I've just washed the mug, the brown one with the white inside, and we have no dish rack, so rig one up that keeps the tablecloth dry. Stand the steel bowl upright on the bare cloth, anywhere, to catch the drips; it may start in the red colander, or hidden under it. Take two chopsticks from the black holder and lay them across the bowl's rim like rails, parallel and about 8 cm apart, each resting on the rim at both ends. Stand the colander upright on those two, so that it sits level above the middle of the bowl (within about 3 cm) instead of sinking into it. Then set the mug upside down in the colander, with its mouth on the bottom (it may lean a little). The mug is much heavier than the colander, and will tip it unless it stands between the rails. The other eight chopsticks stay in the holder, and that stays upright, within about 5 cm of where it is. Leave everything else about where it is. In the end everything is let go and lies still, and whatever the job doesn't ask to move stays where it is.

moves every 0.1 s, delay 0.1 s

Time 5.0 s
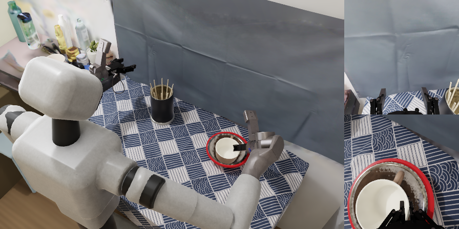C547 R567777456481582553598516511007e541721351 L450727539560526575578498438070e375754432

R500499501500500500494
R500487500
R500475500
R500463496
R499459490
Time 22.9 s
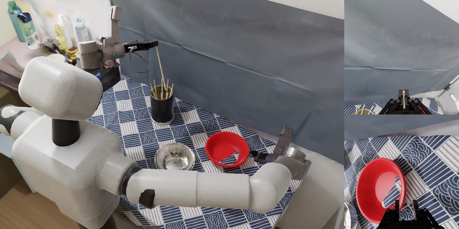C547 R579771442475575561581551471026e551678350 L486675501583521553556454431003e400732462

L504525491490497502498e460471529
L507527486486497499498
L505521490491498500498
L507521488490498500498e487480513
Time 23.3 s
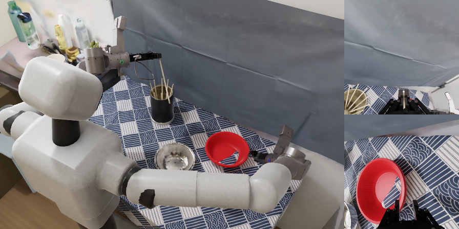C547 R579771442475575561581551472026e551678350 L489686496580530552559443443003e384722474

L509526485484497499498e487476514
L505520490490498500498
L506521490490498500498
L509527486485497499498e502496502
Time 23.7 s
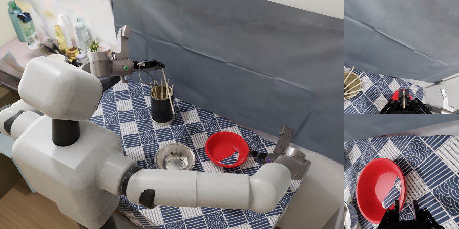C547 R579771442475575561581551472026e551678350 L491694491579538548559433455003e381717477

L508524487488498500498e498492504
L506521490489498500498
L508526486484497499498
L507523488487498499498
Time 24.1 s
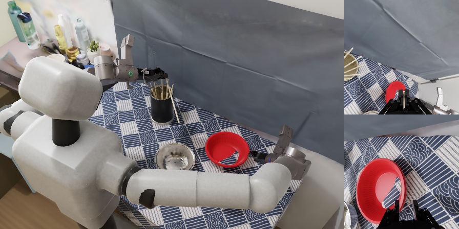C547 R579771442475575561581551472026e551678350 L495703486578546543560425471003e381716478

L507525487488498499498e498496502
L509529484484497499498e497496503
L505522491489498500498
L506523491491498499498
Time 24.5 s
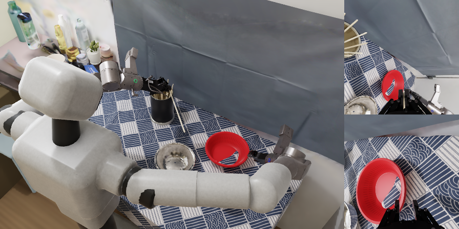C547 R579771442475575561581551472026e551678350 L498713480577552536559420488003e382718477

L506532489488498499498e498509495
L505531489489499500498e497506497
L502531495493498501498
L503535494493498500498
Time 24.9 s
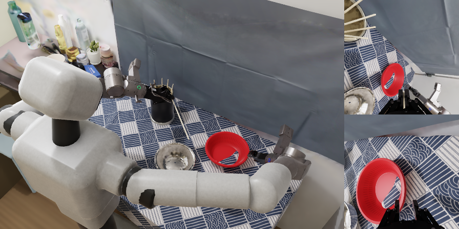C547 R579771442475575561581551472026e551678350 L501723477578555530558418500003e382721475

L503540492492498500498
L502540493493499500498
L502540493494499501498
L501542495494499501498
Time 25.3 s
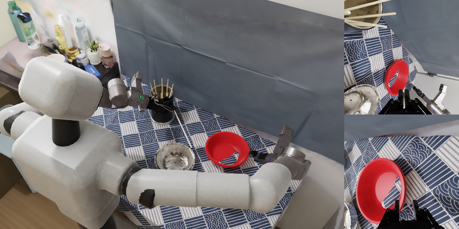C547 R579771442475575561581551472026e551678350 L502737474578557527557418508003e380727471

L500529496496499501498
L499530495496499501498
L501533496495499500498e495520482
L501540494494499501498e495523478
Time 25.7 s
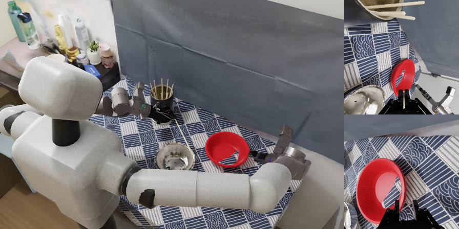C547 R579771442475575561581551472026e551678350 L503749473578558524557419513003e378732467

L501528495495499500498
L500523496496499500498
L501520497497499500498
L500521496497500500498
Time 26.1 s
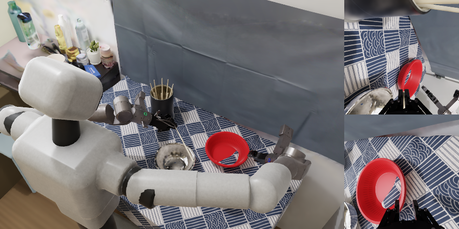C547 R579771442475575561581551472026e551678350 L504760472577559522556420518003e376738461

L500517496497500500498e498510488
L499515497e499510488
L500511497
L500510498498500500498
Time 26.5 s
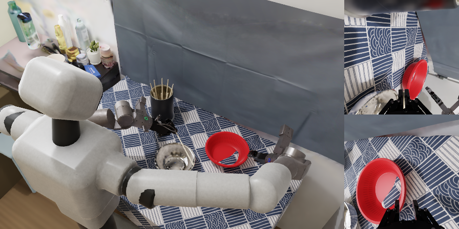C547 R579771442475575561581551472026e551678350 L504765470577560521557420521003e376741458

L500509499
L500509499498499500498
L500509498
L500507498
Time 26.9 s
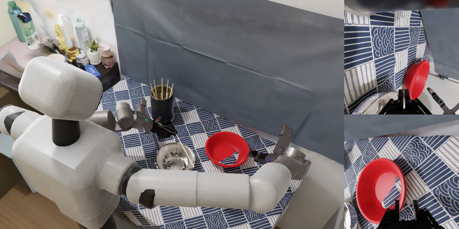C547 R579771442475575561581551472026e551678350 L504768470577560520556420522003e376742457

L499504499
L499502499
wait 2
L498507499
L497512498
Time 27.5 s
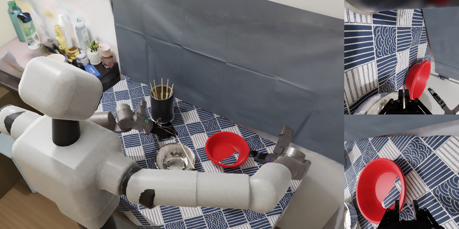C547 R579771442475575561581551472026e551678350 L504770470578560520556420523003e375742456

L496516499
L496516499
L497514499
L498511499
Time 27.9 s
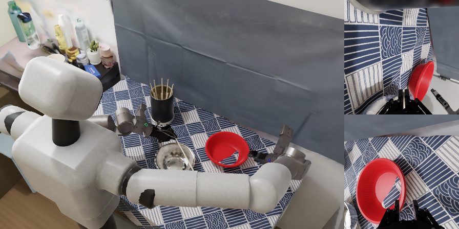C547 R579771442475575561581551472026e551678350 L504774469578560520556420523003e374743455

L498507500
L499505500
L499503500499500501517
L499502500499500501517
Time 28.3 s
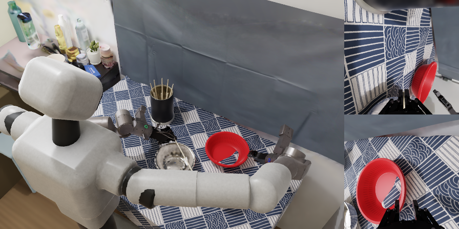C547 R579771442475575561581551472026e551678350 L503777469577560520556420523004e373744454

L500500500500500500513e500503496
Le500503496
hold
hold
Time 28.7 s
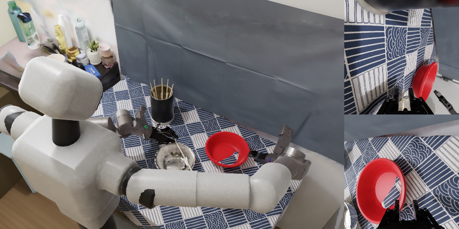C547 R579771442475575561581551472026e551678350 L503777469577560520556421523018e373744453

hold
L492494498
L485488496
L476481497502501500500
L472478498504502500500
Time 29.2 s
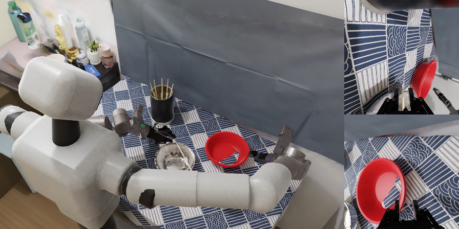C547 R579771442475575561581551472026e551678350 L499774468577561519557421522018e370743454

L474478505509503501500
L477480510512504501500
L483483515516506501500
L486485518518506502500e484489507
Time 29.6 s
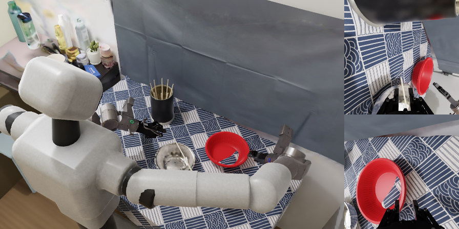C547 R579771442475575561581551472026e551678350 L489766470577559523559419509018e360739457

L488487519519507502500e486489506
L488487519519507502500
L488487520519506502500
L488486519519507502500
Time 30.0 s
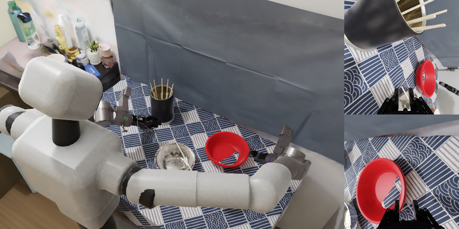C547 R579771442475575561581551472026e551678350 L485761478579553531560422481018e354734460

L488487519519507502500
L487487520519507502500
L488488519518507503500
L487488520519506503500
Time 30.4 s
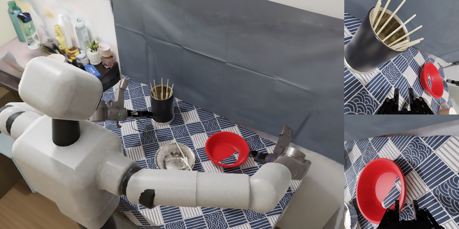C547 R579771442475575561581551472026e551678350 L480756486581546537559433455018e347727462

L488487519519507502500
L487488518518507502500
L487488520518506503500
L487489520519506503500
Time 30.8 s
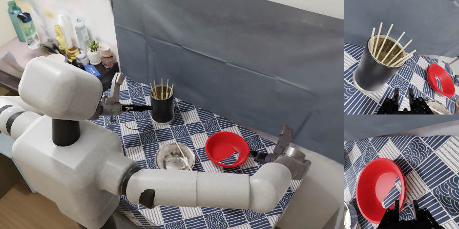C547 R579771442475575561581551472026e551678350 L475750493584538540555449433018e340720463

L487488520519506502500e485487496
L486490520518506503500
L491496513510503502500
L492496512509503502500
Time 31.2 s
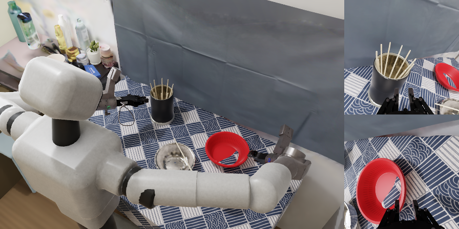C547 R579771442475575561581551472026e551678350 L471746500586530541549469418018e335715462

L493492512512505501500
L491493515512503501500
L494497509507501501500
L496497506505502501500
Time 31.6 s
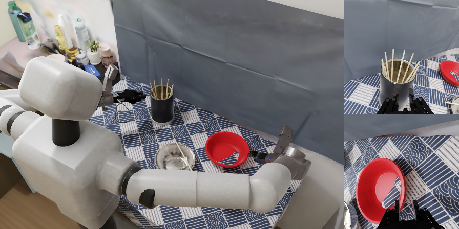C547 R579771442475575561581551472026e551678350 L469743505588525540545482413018e332712462

L496495506506503501500
L495495509506502501500
L496496507506501501500
L496496506505501500500
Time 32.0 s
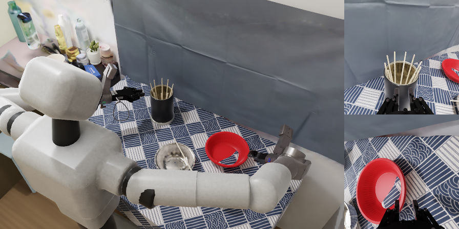C547 R579771442475575561581551472026e551678350 L467742507589523539543490410018e331710462

L496497505505502500500
L496497506505501501500
L498498505503500501500
L499499502
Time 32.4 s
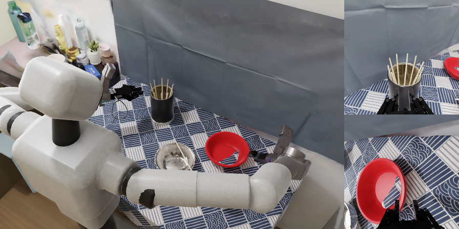C547 R579771442475575561581551472026e551678350 L466741509590521539541495409018e331709462

hold
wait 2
L503501497503498499500
L507502493505495497500
L512504484507492495500
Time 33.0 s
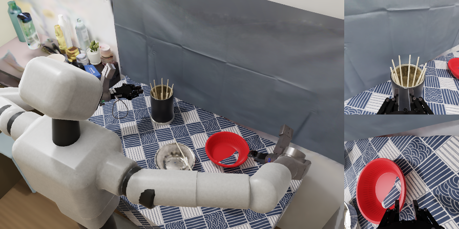C547 R579771442475575561581551472026e551678350 L466740509588519543544499410018e332711462

L515506481508490494500
L518508480507491494500
L519508484507491494500
L520507493505493496500
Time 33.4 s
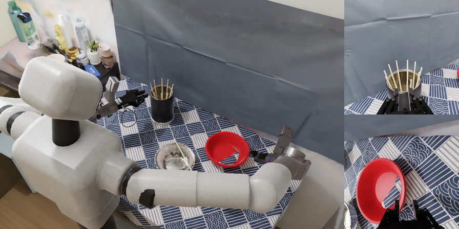C547 R579771442475575561581551472026e551678350 L472741504582505557557507418018e339721461

L521506499502496497500
L518502507501498498500
L516501510
L511499509
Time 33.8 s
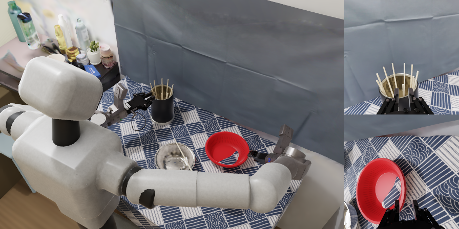C547 R579771442475575561581551472026e551678350 L479743504579500562561507421018e348729461

L507498506
L504498503501499500481
L502499501500500500481
L501499500500500500491
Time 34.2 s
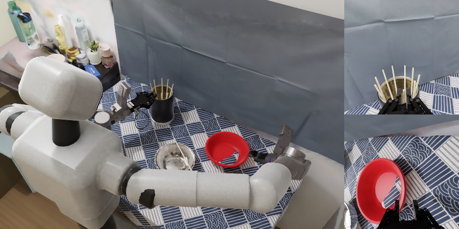C547 R579771442475575561581551472026e551678350 L481743506579500562562508422005e351730462

hold
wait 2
L501486500
L501473500
L500455501e496494503
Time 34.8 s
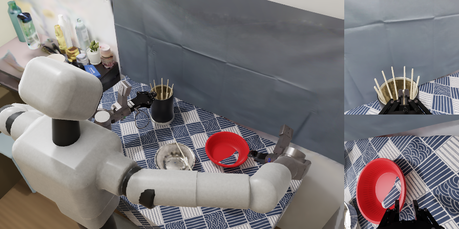C547 R579771442475575561581551472026e551678350 L482740506578501562562508422002e351730462

L499447501e497494504
L499441500
L500439500
L500437499
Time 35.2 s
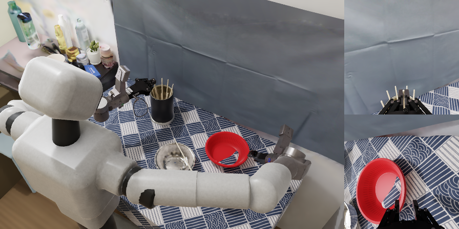C547 R579771442475575561581551472026e551678350 L482721506578502562562507422002e351727465

L500437499
L500443497498500498498
L501449494496500497498e519501507
L501462489491500496498e523508504
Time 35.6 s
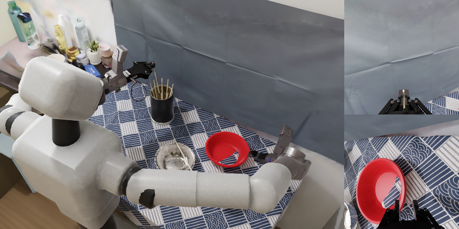C547 R579771442475575561581551472026e551678350 L482700506578503562562505422002e355723469

L501473485486500495498
L502480483484500495498
L502483482483500495498
L502492481483499495498
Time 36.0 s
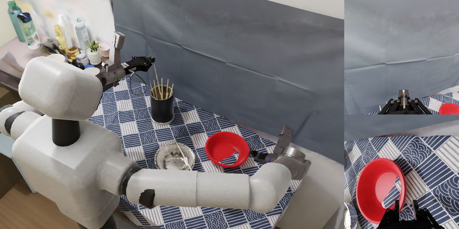C547 R579771442475575561581551472026e551678350 L482691500578513561563485423002e365726470

L502499481482499494498
L503515480481500495498
L502527482482500495498
L501521488489500497498
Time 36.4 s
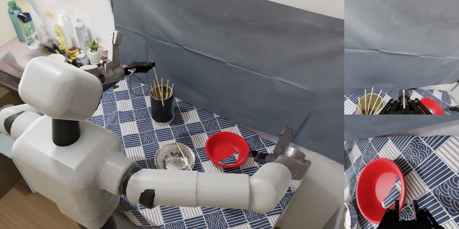C547 R579771442475575561581551472026e551678350 L482694493578523558562462431002e374731468

L500523490489500498498
L501529487486500497498
L501531488487499498498
L501531487487499498498
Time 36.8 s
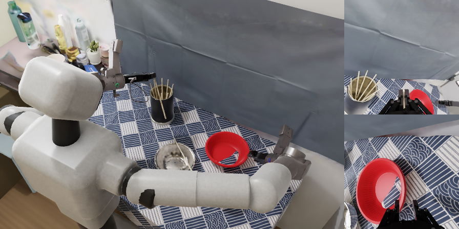C547 R579771442475575561581551472026e551678350 L483704489579530553561449439002e373737462

L501534485486500497498
L501531486487500498498
L500532487487500498498
L501533486486500497498
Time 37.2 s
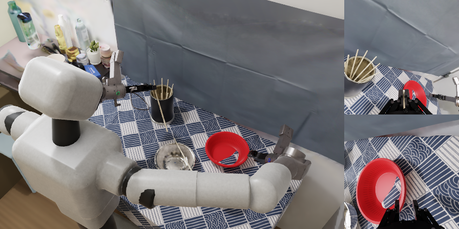C547 R579771442475575561581551472026e551678350 L483715484580536548559437449002e371742456

L500531488487499498498
L499532488487499498498
L501535486485500497498e485507484
L500533488486499498498e486505487
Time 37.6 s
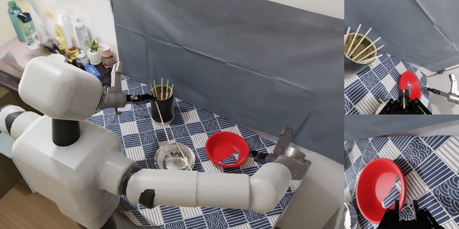C547 R579771442475575561581551472026e551678350 L484727478582541541556426462002e367746448

L499533489487499499498
L500535486486500498498
L499532489487499499498
L498533489487499499498
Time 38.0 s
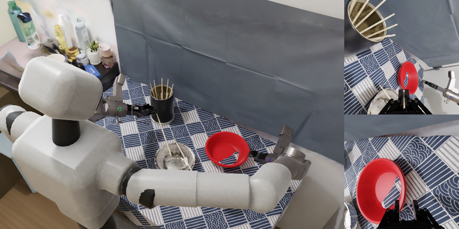C547 R579771442475575561581551472026e551678350 L484740473583545533554419477002e362748442

L500534488486499497498
L499532489487499498498
L498533489487499499498
L499532489486499498498
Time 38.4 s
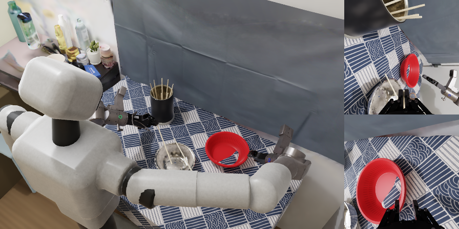C547 R579771442475575561581551472026e551678350 L485751468584547525550414493002e358750435

L499531490487499499498e495504479
L498519495493499500498e498503485
L499515494494499499498
L500515494493499498498
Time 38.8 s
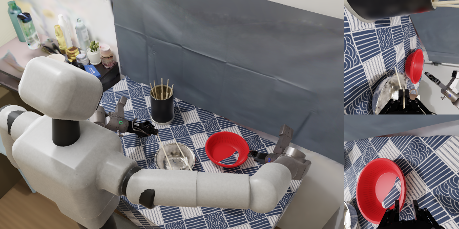C547 R579771442475575561581551472026e551678350 L484761465585549519549413505002e356751430

L500516494493499499498
L500513495495500500498
L500510496496500500498
L499508497497499499498
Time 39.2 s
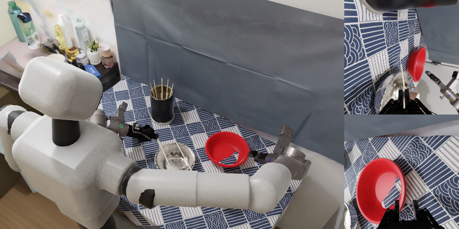C547 R579771442475575561581551472026e551678350 L485766463586549515548413512002e355751427

L500508497497499499498
L499509496496500500498
L500508497496500500498
L500506498
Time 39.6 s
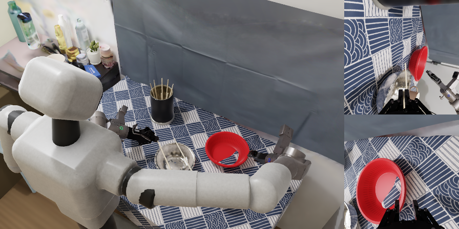C547 R579771442475575561581551472026e551678350 L485768462586549514547413516002e355752426

L500504499
L500502499
hold
hold
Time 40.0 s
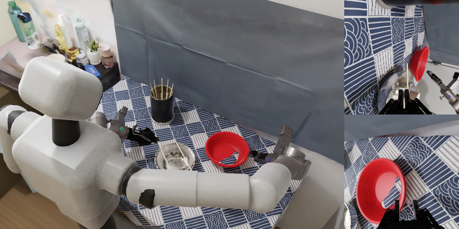C547 R579771442475575561581551472026e551678351 L485769462586549513547413517002e355752425

hold
R498505505 L500506499499500499498
R496510511 L500511499
R494516515 L499516500499499500498
R493519517 L499516500
R493519514 L499513499
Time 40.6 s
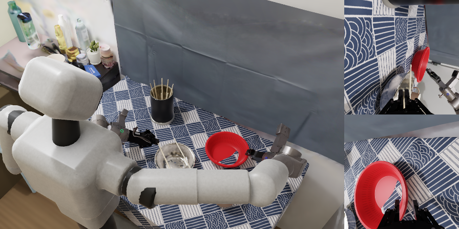C547 R578775447475575562581551472026e552679355 L485773462587548513545413518002e354752424

R494516511 L499509499
R497511507 L499505499
R498507505 L499504499
R500503502500500499474 L499503500500500501517
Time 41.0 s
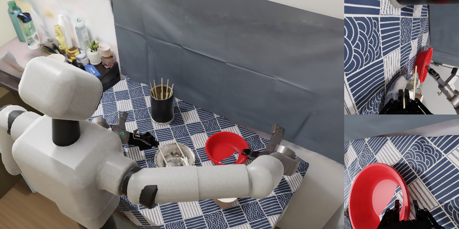C547 R576781451475575561581551472026e552682361 L485776461587548513545413518002e354752423

R500501501500500499474 L499502500500500501517
R500500500500500500486 L500501500500500500513
hold
hold
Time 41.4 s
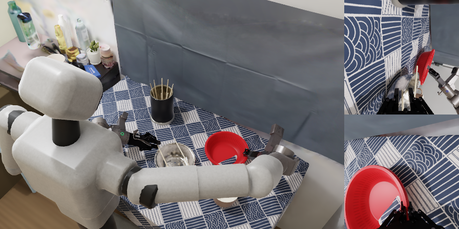C547 R576782451475575561582550472003e552682361 L485777461587548513546413519018e353751423

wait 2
L492495499
L484491498
R500493500 L474487499
R500488500 L470487500
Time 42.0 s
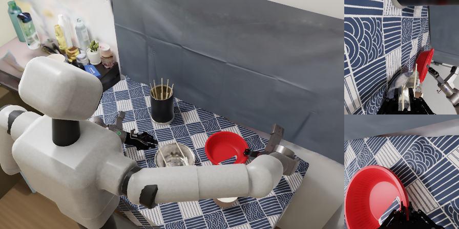C547 R576781451475575561582550472003e552682361 L481774461587548513546413519018e350750423

R501487501 L474490501
R500488501 L479493502
R500489500 L482495503
R500490501 L485496504e489494494
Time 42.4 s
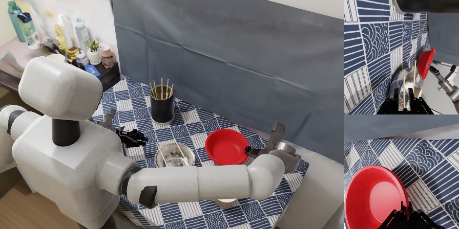C547 R576777451475575561582550472003e552680359 L471771461586549513546413519018e341746422

R501492500 L488497504e492496494
R500493500 L490497503
R500495500 L492497502
R500496500 L493498502
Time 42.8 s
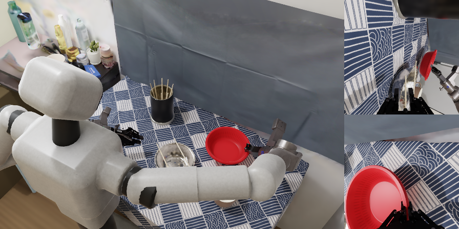C547 R576774452475575561582550472003e552679358 L466770463586549513546413519018e337744420

R500496499 L493499503
R500495499 L493499503
R500495500 L494499503
R500497500 L497499502
